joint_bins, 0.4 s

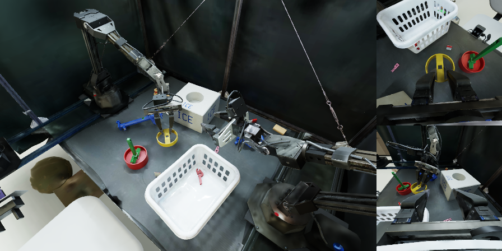R joints -14 -33 69 -13 -23 8, 59 -133 197, 14 96 -24, 99 -13 5, 61. L joints 13 9 26 -62 41 98, -25 10 103, -49 -54 -68, -73 68 -2, 20. Camera -345 -354 654, 54 42 -73, 62 -79 0

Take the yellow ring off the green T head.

128 128 128 128 128 128 255 133 139 135 112 119 150 0
